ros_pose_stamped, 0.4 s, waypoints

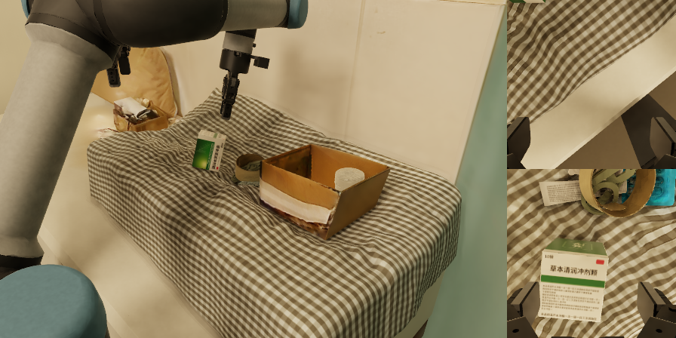R 581 179 319, -31 -3 -95, -58 -79 21, 70. L 332 222 453, 1 -2 -100, -65 -76 1, 85. Camera -44 -591 699, 60 64 -48, 73 -69 0
right_pose: {position: {x: 0.5807, y: 0.1789, z: 0.3192}, orientation: {x: 0.934, y: -0.319, z: -0.145, w: 0.065}}
right_gripper: {position: 0.0703}
left_pose: {position: {x: 0.3322, y: 0.2219, z: 0.4527}, orientation: {x: 0.937, y: -0.348, z: 0.008, w: 0.006}}
left_gripper: {position: 0.0850}

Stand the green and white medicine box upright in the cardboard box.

right_pose: {position: {x: 0.5759, y: 0.2043, z: 0.3125}, orientation: {x: 0.914, y: -0.370, z: -0.154, w: 0.068}}
right_gripper: {position: 0.0699}
